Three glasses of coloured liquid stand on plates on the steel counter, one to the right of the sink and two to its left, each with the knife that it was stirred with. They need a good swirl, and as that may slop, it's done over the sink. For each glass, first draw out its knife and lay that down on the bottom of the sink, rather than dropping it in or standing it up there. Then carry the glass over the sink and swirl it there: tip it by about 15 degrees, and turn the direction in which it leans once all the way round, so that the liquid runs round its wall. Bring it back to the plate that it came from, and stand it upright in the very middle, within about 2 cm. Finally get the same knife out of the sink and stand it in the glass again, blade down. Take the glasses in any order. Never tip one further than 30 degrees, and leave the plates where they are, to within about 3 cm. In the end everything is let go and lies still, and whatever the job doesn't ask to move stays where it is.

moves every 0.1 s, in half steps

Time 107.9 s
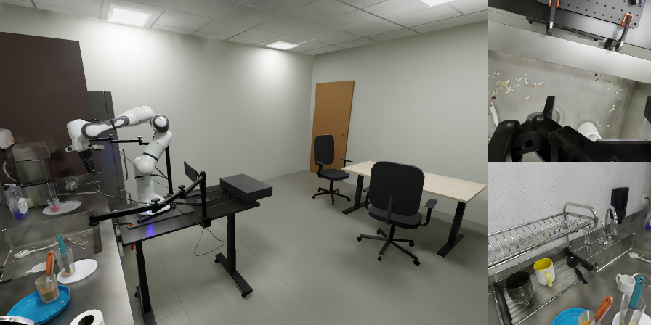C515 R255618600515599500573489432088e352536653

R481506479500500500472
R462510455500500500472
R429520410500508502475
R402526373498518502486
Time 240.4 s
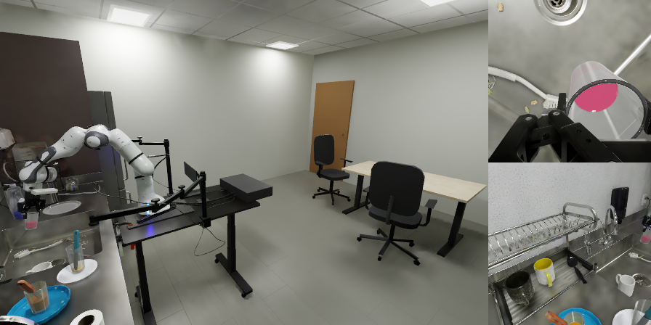C515 R168677571492596475482474405068e273552600

R446492552524506547490
R462492569535506539490
R473494585545506531490
R490496616546506510490
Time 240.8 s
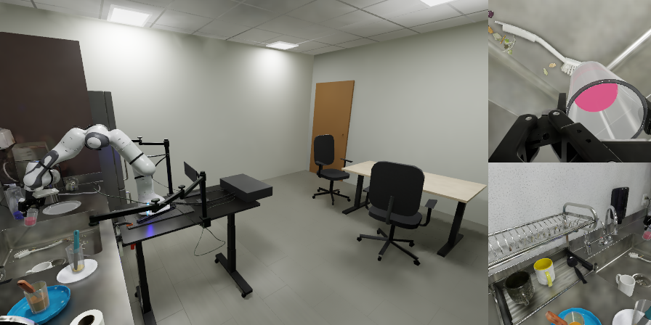C515 R161676580476597491483487402068e275553597

R505500642546506494490
R505498664531504479490
R506496676517504467490
R488490673503502468490
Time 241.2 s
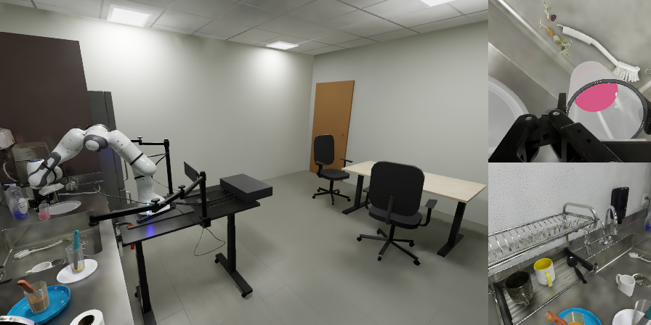C515 R163677603488599507479504402068e274554597

R471486665493498472490
R451488658489496480490
R441494646488494486490
R427504641488494494490
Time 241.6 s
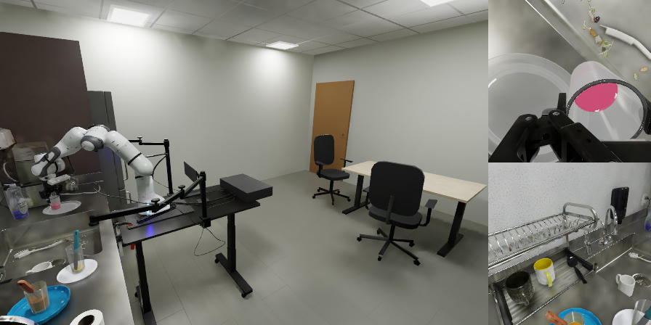C515 R159674630500600504479504402068e265557609

R417512641492494498490
R411524641494494500490
R409534639496494502490
R423548603496494502490
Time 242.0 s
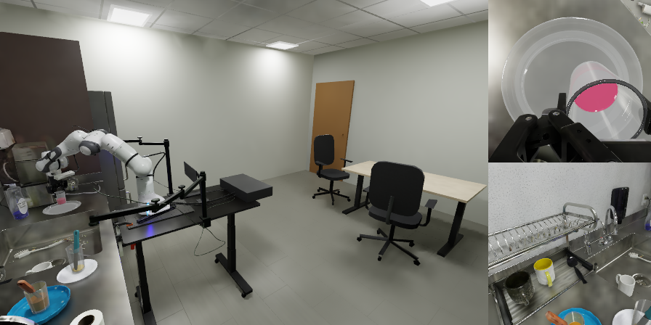C515 R150676652501600502479503402068e256565619

R438560568496494502490
R455548524496494502490
R466530495496494504490
R475510483496494504490
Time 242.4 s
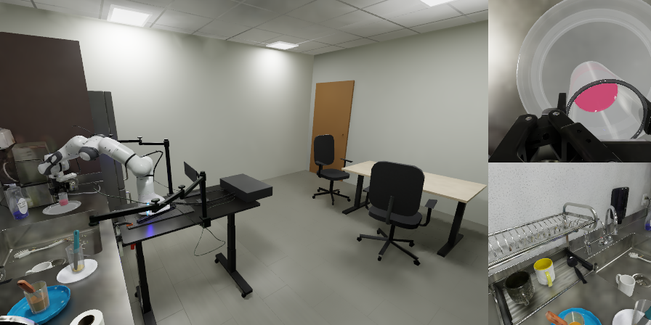C515 R144684662502600503479503402068e250575625

R481498483494494504490
R486494486494496504490
R488494490494496504490
R492498494
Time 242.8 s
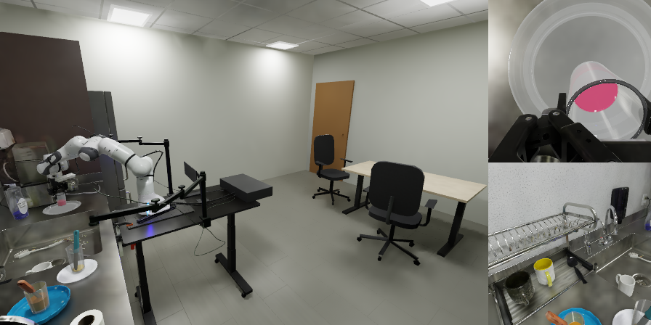C515 R143683660501600501480501402068e250576625

hold
hold
hold
hold
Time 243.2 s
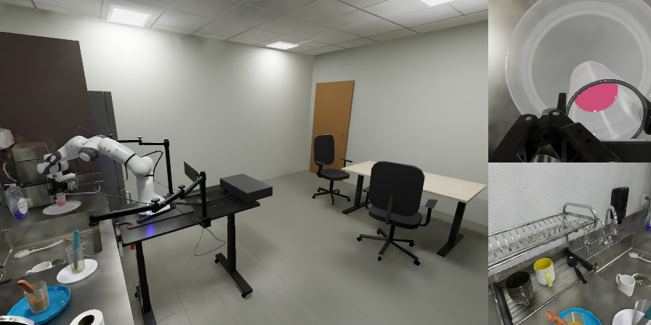C515 R142683660500600500481500402068e250576625

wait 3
R494508502
R488516504
R488524504
R490528504
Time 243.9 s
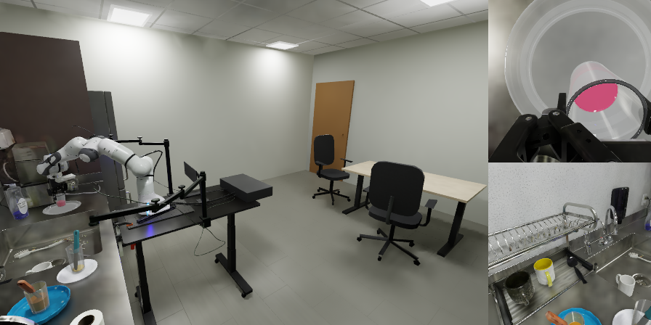C515 R141685660500600500481500402068e249578625

R494522502
R494514500
R494504498500500500521
R494500498500500502521
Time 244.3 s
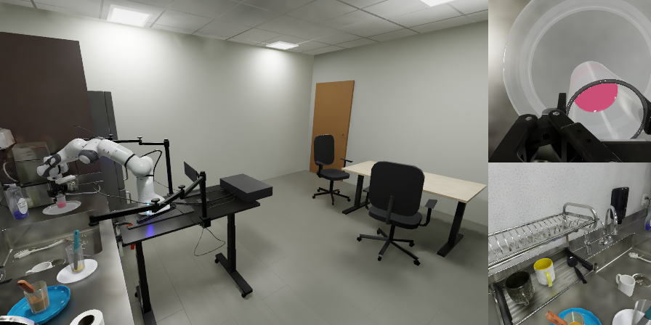C515 R141687661500600500482500402071e248580625

R496498498500502502521
R500500498500502500514
R504504500
R504506500
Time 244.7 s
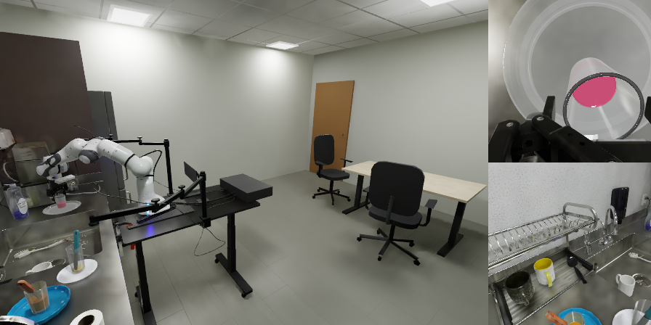C515 R140687661500600500482500402088e248580625

R504506498
R504506498
R504504496
R504504498
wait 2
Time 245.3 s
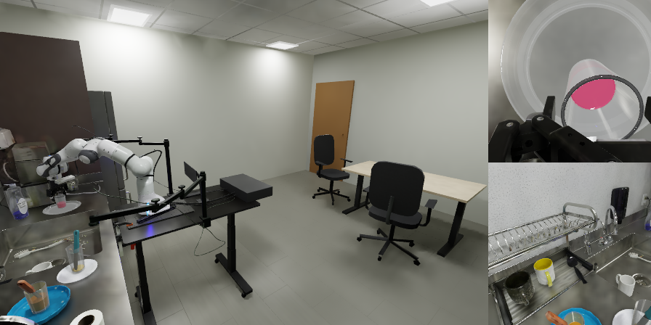C515 R140687660500600500481500402088e248580625

R502470502
R502440502
R506408500
R512384500
R551396480500498494500
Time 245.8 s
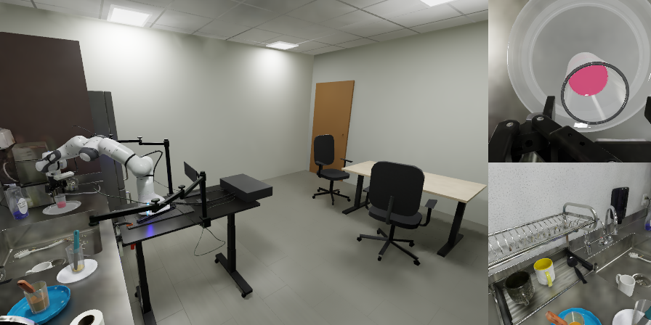C515 R140677660499600499481499402088e250575625

R591420461500498488500
R638468425499500482500
R669504396499500476500
R678538374497500472468
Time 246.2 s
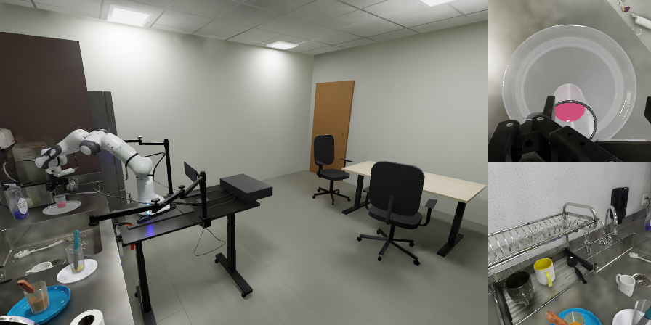C515 R154673649508600498481499402087e257564620

R676558368497500470468
R660572371497500470471
R646582373497500470481
R628590374497500470491
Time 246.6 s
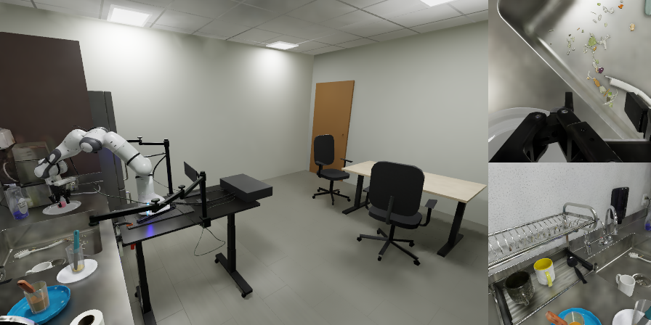C515 R177686627525597495482500402056e261560611

R616594374495500470500
R602604375495502472500
R592614373495502474500
R582624373497502476500
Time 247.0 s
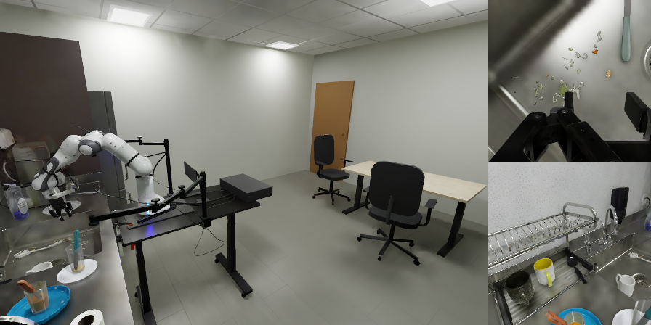C515 R192700609538592493482500402056e261564606

R574630373497502480500
R562636378500504488500
R548642384
R535630417
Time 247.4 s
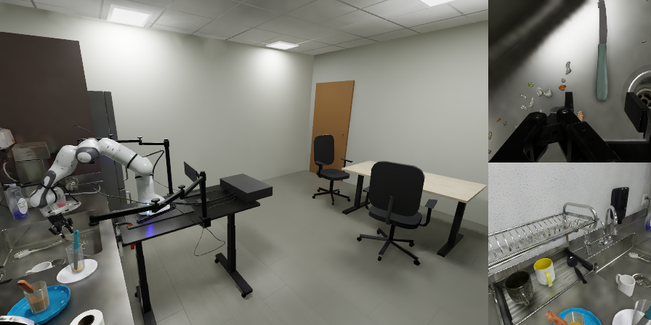C515 R207722587548588491482500402056e257575598

R526614445
R505572476
R490538494
R478514503
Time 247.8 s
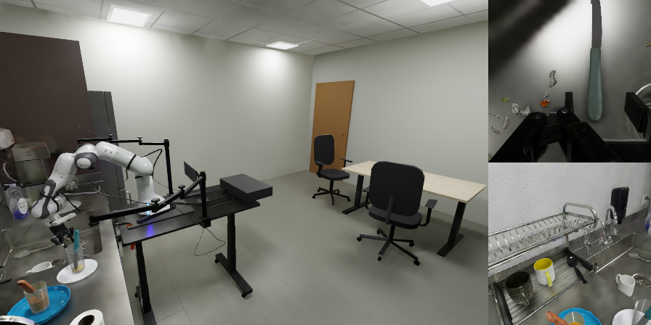C515 R212733582548587492483501402056e256583594

R476502503
R478502503
R482502503
R488504504
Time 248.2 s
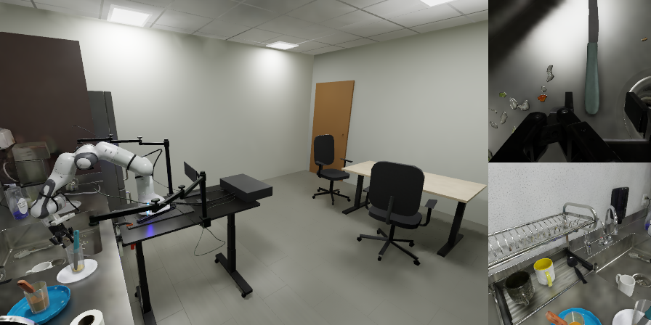C515 R210733581547588491481500402056e256583594

R492504506
R496504504
R500504502
hold
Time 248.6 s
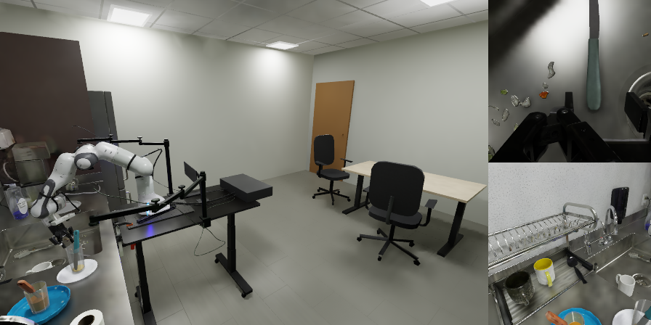C515 R209733582546588491480500402056e256583594

hold
hold
hold
hold
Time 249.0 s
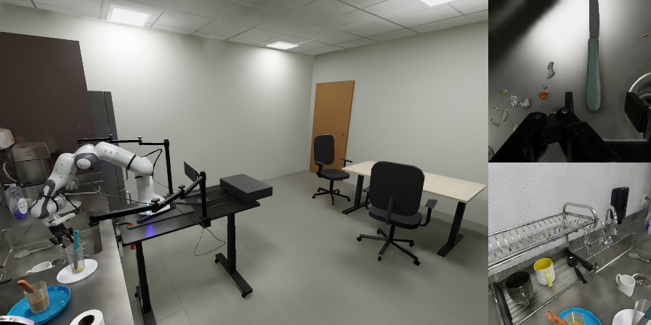C515 R209733582546589492481501402056e256583594

hold
hold
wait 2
R514524496
R528548491500502498500
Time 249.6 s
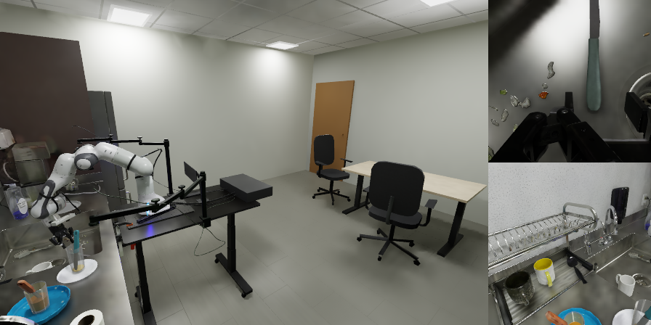C515 R209734582546589492481501402056e256584593

R536564489
R540572487
R534560487
R524546487
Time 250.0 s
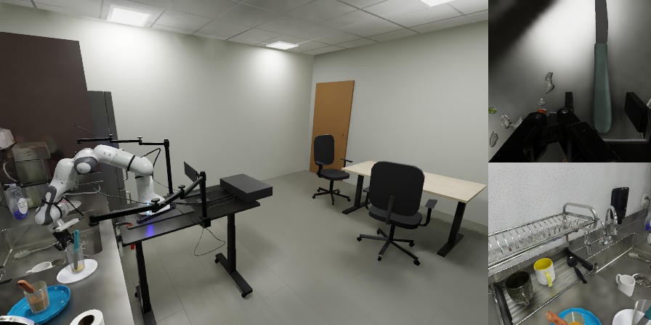C515 R215744581546588493480503402056e255589591

R512524490496500500492
R502508490496500500492
R498500490494500500494
R498498490
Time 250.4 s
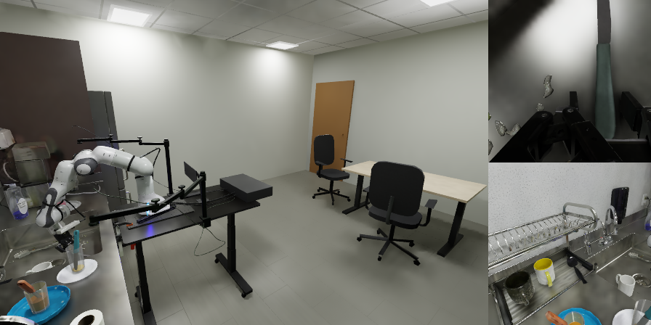C515 R216747581546588493479503402047e255591591

R500498490
R502498492
R502498492
R502498494
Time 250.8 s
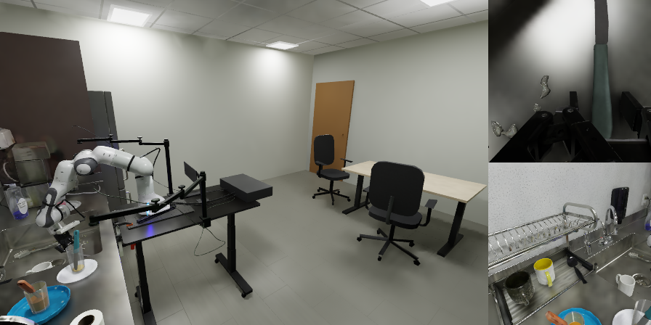C515 R216747580546588492480501402047e255591591

R500498496
hold
R500496500500500500460
R500496500502500500460
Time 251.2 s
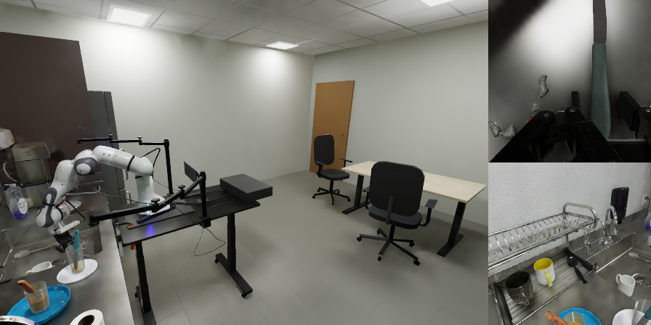C515 R216747580546588490479500402044e254591592

R502496500502500500460
R502496500502500500466
R502498500502500500476
R504498502502500500481
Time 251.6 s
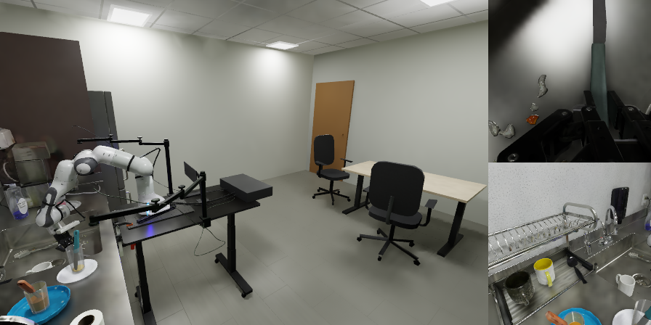C515 R216747580546588490479500402019e254591592

R502498502502500500481
R502498502502500500481
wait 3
R502498502
R502480504
R502462504
R494422512
R489386522
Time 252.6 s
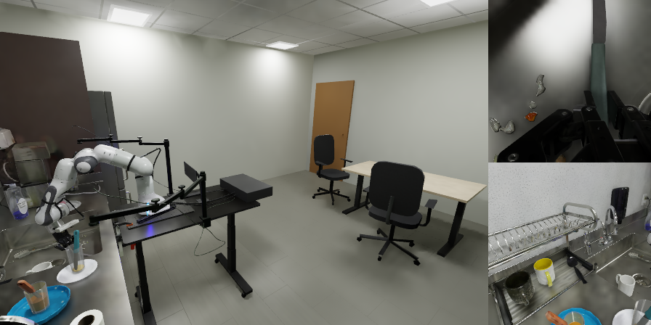C515 R214742579545589490479500402019e255587593

R470352551502500500490
R454330574502502500490
R441326594504510510490
R435330604507516520490
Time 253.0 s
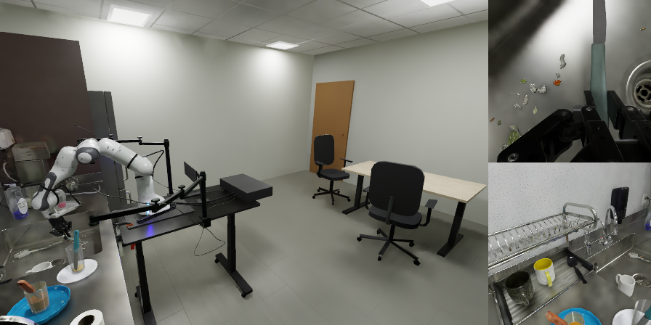C515 R205723587541591491478500402019e259574596

R435340606509522528490
R435348604511524534490
R433358602515528540490
R431364600517530543490
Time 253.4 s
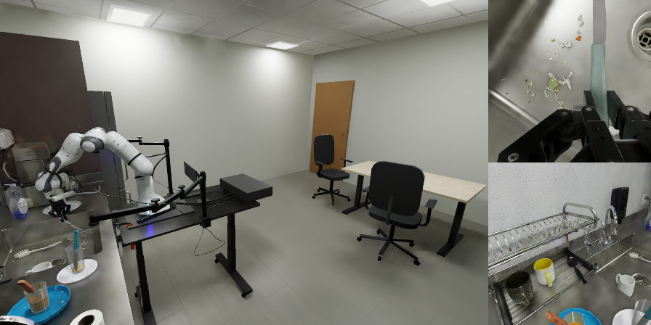C515 R189697606520598492463500407019e267557603

R429370598522530547490
R429374598524532547490
R427376598528532547490
R423378599530534547490
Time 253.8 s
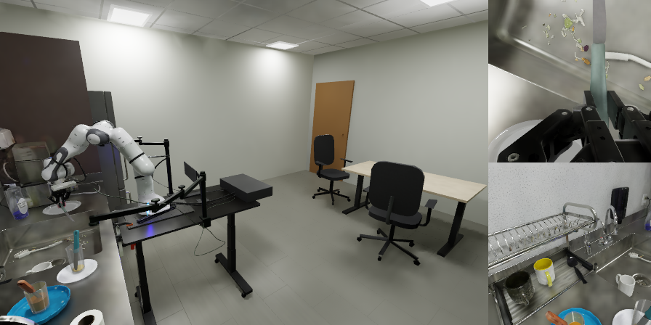C515 R176678622495600504448501415019e277547606

R419380601532534547490
R415382601534534545490
R411382605535532543490
R406382607537530541490
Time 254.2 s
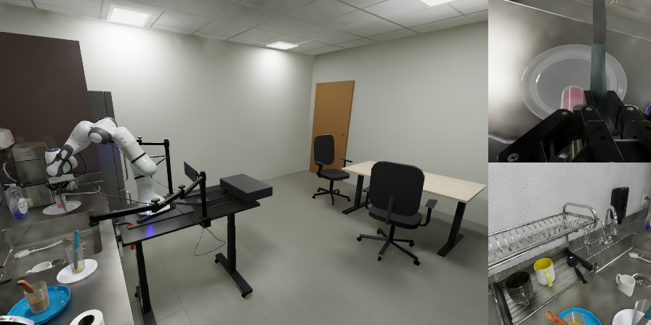C515 R164660637474594523433499426019e282544604

R398384613539530537490
R386384620543530535490
R374386626545526531490
R366388629545524529490
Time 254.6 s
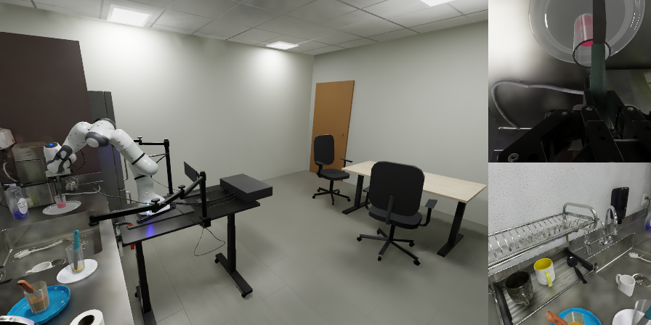C515 R152644655464584541422497438019e280548599

R378416614539518521490
R393444600533514515490
R424472565524508507490
R447486536518502501490
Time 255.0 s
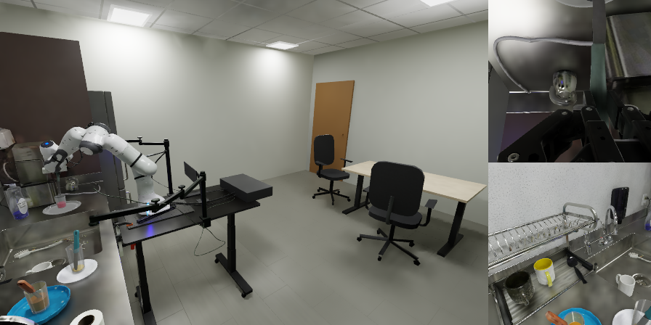C515 R140636669461575554417498444019e272556597

R462490509512500500490e474528499
R472490497508498500490
R476490497506498498490
R478490497506498498490
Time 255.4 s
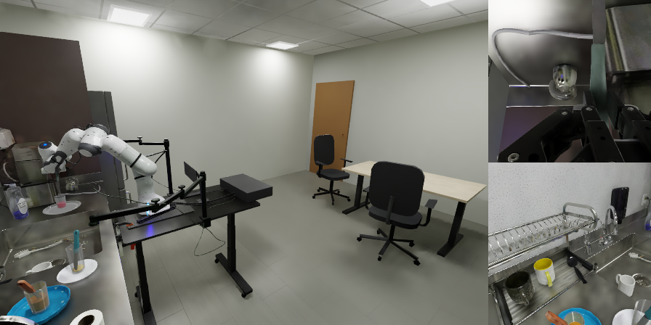C515 R138635670461573556417498444019e270559596

R482494499
R490500500
R496504500
hold
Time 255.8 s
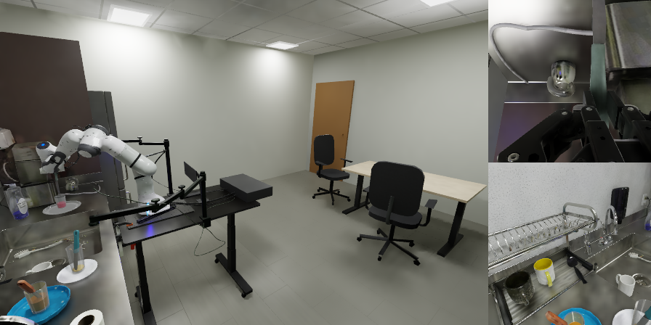C515 R136635670461572557417500444019e269560596

hold
hold
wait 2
R504530496
R506564494
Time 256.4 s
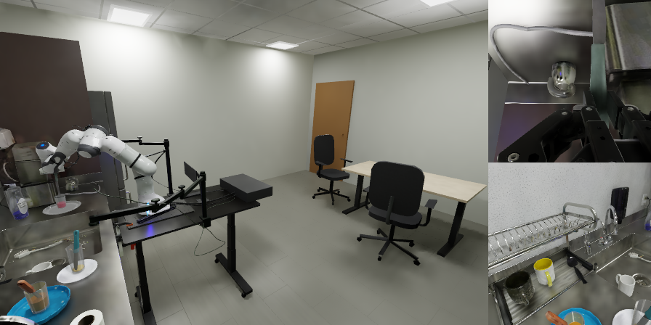C515 R136636669462572557417501444019e268561596

R506606492
R506638494
R502630498
R500612502
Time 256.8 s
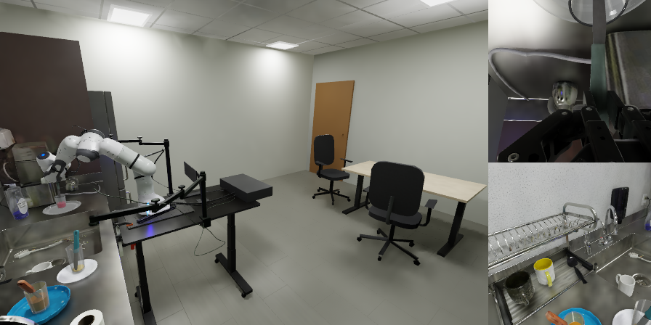C515 R137652667464573558417503445019e264566595

R498576504498498506490
R498548504498498506490
R496522502496498506490
R496506502496498506490
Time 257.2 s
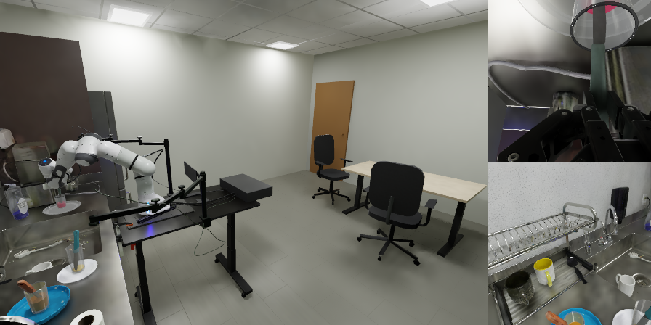C515 R138663668464573558417503445019e261572594

R496500500496498506531
R496500500496498506531
R496500498496498506531
R496500498496498506522
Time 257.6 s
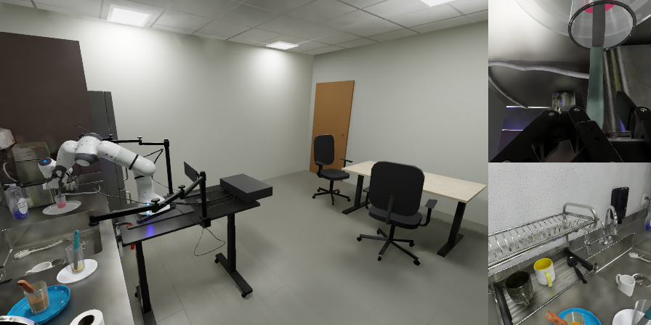C515 R137663668463573558417502445042e261572594

R498502500498498504512
R502504502
R504504502
R504502502
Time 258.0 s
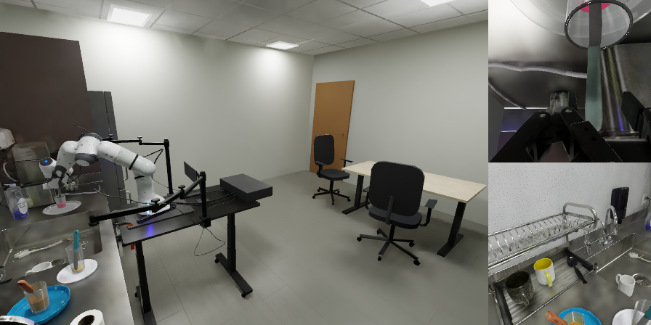C515 R137663668462573557417500444050e261572594

R504500500
hold
hold
hold
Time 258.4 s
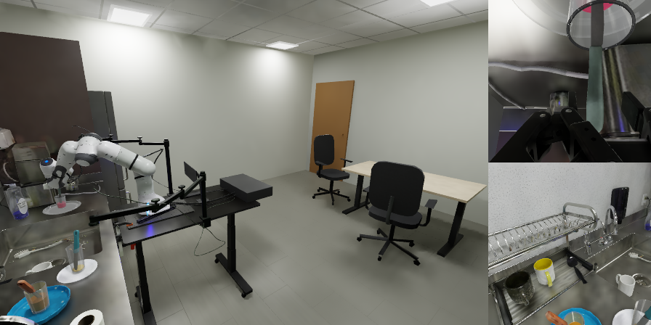C515 R137663668462573557417500444050e261572594

hold
R510480488
R515462479
R529430463500500500538
R542404451498500500538
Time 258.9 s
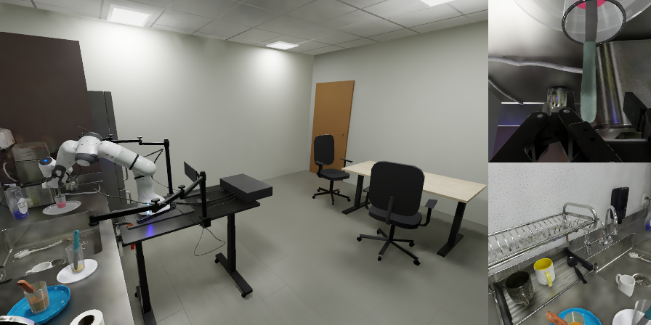C515 R137660666460572557418500443053e263571592

R548404450498502498535
R553414454496504494526
R545446472496504492516
R534472491498504494507
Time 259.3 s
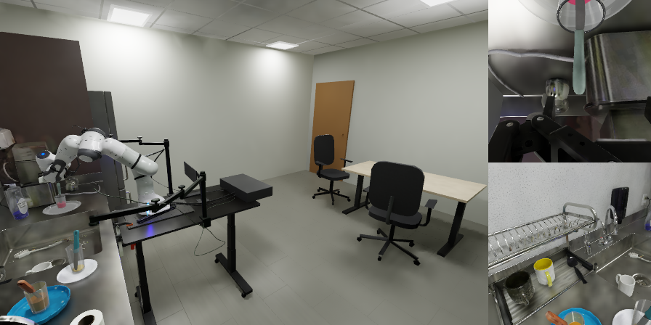C515 R141646657459572556418498443088e272563587

R524488505500502494500
R518494511502502494500
R514492508
R510488506
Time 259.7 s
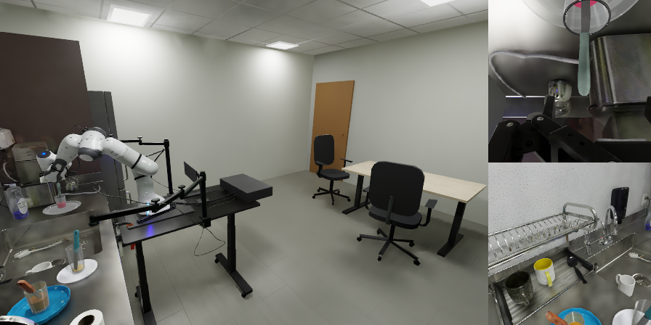C515 R143647658460572556418499443088e273562588

R508488502
R508490500
R506494498
R504498498
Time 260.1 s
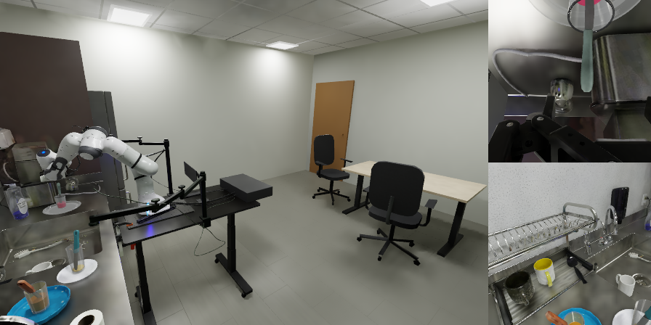C515 R144645658461573557418501443088e273561588

hold
hold
hold
hold
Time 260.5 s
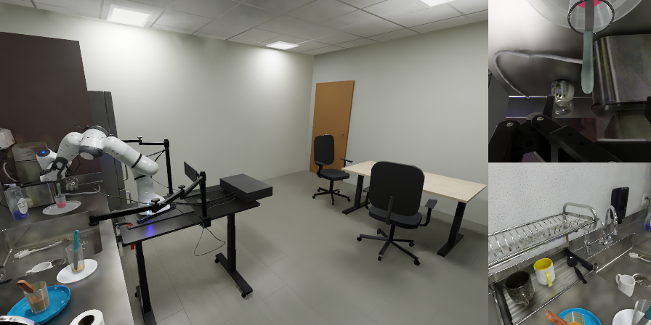C515 R144645658461573556418500443088e274560588

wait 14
R496498498
R496498498
R496498498
R496498498
hold
hold
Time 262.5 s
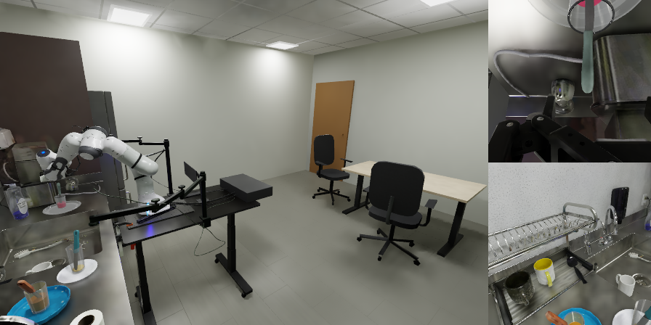C515 R144645658461573557418500443088e274561588

hold
hold
hold
hold
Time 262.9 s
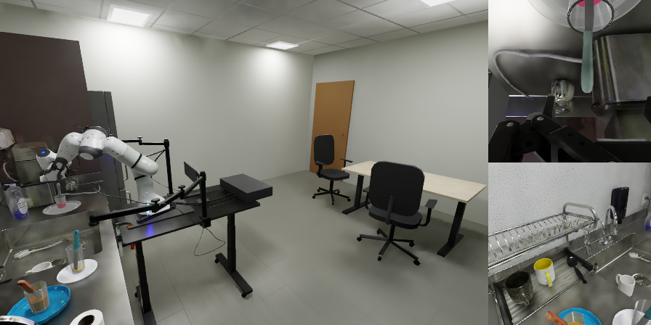C515 R144645658461573557418500443088e273561588

done
